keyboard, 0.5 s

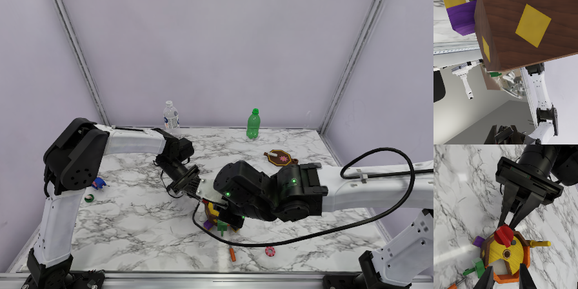R 7 454 323, -49 68 55, 32 -44 84, 20. L -33 525 376, 72 32 -61, 69 -26 68, 13. Camera 659, 1 64 77, 100 -1 0

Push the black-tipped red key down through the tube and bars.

L> x13
